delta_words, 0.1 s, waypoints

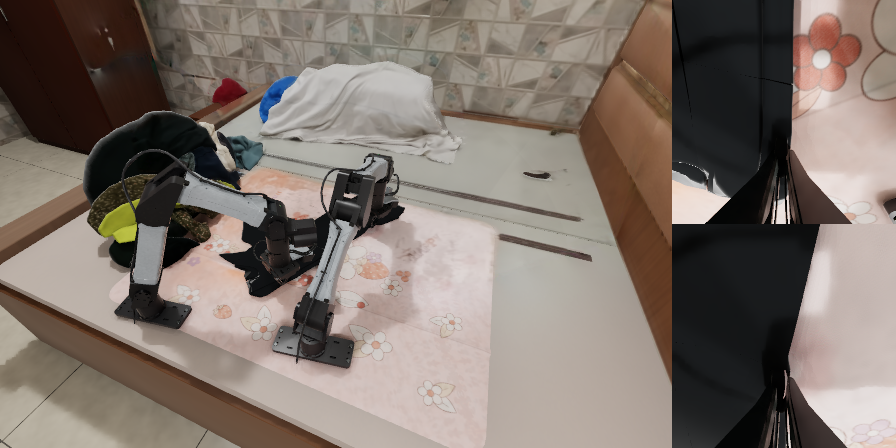R 128 730 864, -4 100 2, 66 4 -75, 9. L -156 726 604, -4 100 4, 66 6 -75, 9. Camera 757, 0 65 76, 100 0 0

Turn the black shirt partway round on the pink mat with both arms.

R up 1 cw 1 open 15 L up 2 away 2 tipaway 0 open 16
